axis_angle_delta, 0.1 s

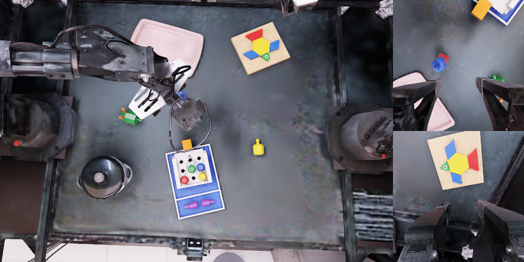R 281 -184 202, 1 0 -100, 96 27 0, 33. L 67 87 124, 1 -4 -100, -73 68 -3, 50. Camera -104 4 708, 15 1 -99, 4 -100 0

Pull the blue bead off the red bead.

right position: 0.0 0.0 0.0; gripper: 3.3
left position: 1.6 -1.6 -0.5; rotation: -0.20 -0.03 0.98 1.0; gripper: 5.0
